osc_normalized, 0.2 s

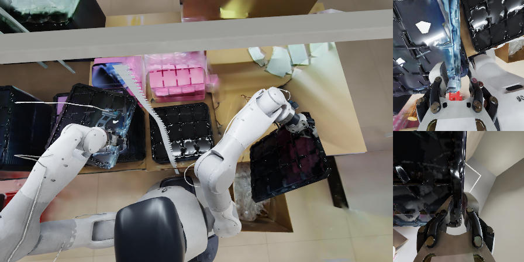R 306 -607 438, -44 -81 -39, 31 -54 78, 18. L 367 203 341, 19 -6 -98, -32 -95 0, 47. Camera 180 -138 1145, 24 -1 -97, -7 -100 0

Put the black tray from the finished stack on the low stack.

[0.140, 0.151, -0.085, 0.220, -0.223, 0.094, 0.99, 0.000, 0.000, 0.000, 0.000, 0.000, 0.000, 0.29]
